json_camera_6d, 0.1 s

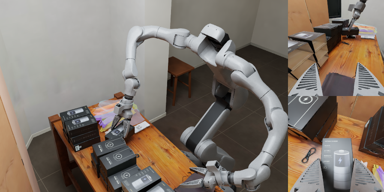R -163 234 1846, -27 92 28, -79 -38 49, 102. L 228 431 1514, -78 15 61, 49 -46 74, 119. Base. Head 0 49. Camera 1353, 0 -83 -56
{"right": {"position": [-0.163, 0.234, 1.846], "rotation": [-0.558, 0.091, -0.825, -0.785, -0.380, 0.489], "gripper": 0.102}, "left": {"position": [0.228, 0.431, 1.514], "rotation": [-0.390, -0.875, -0.286, 0.490, -0.460, 0.741], "gripper": 0.119}, "base": [0.000, 0.000, 0.000], "head": [0.000, 0.856]}

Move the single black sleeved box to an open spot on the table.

{"right": {"position": [-0.111, 0.222, 1.849], "rotation": [-0.435, 0.129, -0.891, -0.877, -0.286, 0.387], "gripper": 0.099}, "left": {"position": [0.228, 0.431, 1.514], "rotation": [-0.391, -0.875, -0.285, 0.490, -0.460, 0.740], "gripper": 0.119}, "base": [0.000, 0.000, 0.000], "head": [0.000, 0.855]}
